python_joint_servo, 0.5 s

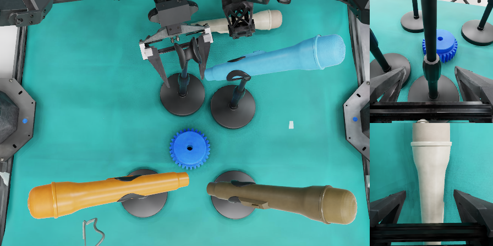R joints -34 32 -3 -11 71 146, 264 -131 28, 4 -26 -96, -100 -9 -2, 70. L joints 32 37 -5 -62 91 125, 75 11 120, -89 -24 -40, -27 96 1, 70. Camera -161 5 798, 20 1 -98, 1 -100 -1
right.servo_j([-0.596, 0.566, -0.060, -0.186, 1.247, 2.551])
right.gripper.move(0.070)
left.servo_j([0.557, 0.646, -0.094, -1.074, 1.590, 2.176])
left.gripper.move(0.070)

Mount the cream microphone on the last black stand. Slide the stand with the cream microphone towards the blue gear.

right.servo_j([-0.598, 0.575, -0.053, -0.185, 1.246, 2.545])
left.servo_j([0.558, 0.625, -0.083, -1.075, 1.590, 2.175])
